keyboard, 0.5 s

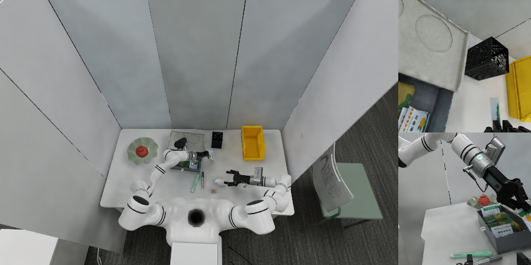R 161 1284 485, -94 27 22, 26 11 96, 62. L 43 1274 630, 60 71 38, 75 -66 6, 2. Camera 1421, 0 85 53, 100 1 0

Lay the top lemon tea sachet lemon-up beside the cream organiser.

L> d48 f22 w8 k1 q8 l3 x2
